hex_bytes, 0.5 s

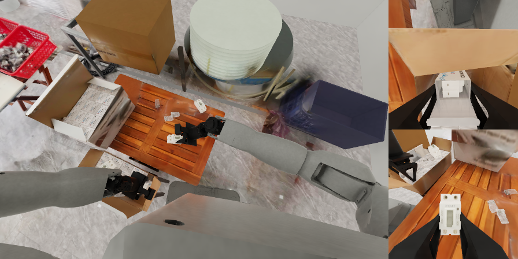R -83 724 227, -80 60 -7, -8 2 100, 31. L -245 800 13, 21 98 -5, -39 3 -92, 57. Base. Head 9 69. Camera 873, 0 93 36, 100 0 0

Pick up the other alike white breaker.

8256517D583E9007EAB668038348197CA8197F56EE800800800800800
